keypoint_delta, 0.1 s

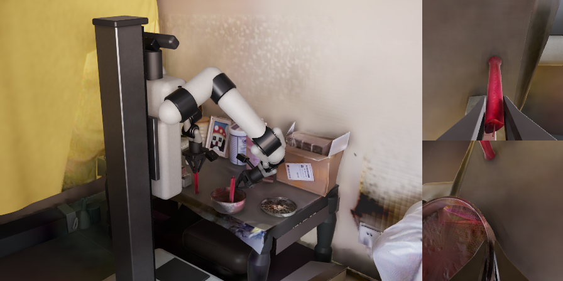R 104 845 1752, -74 65 19, 49 31 82, 6. L -63 800 1827, 1 100 1, -65 1 -76, 18. Camera 905, 0 34 94, 100 0 0

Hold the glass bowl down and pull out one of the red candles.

R500500500503502505496498495 L499504498482500478517500519
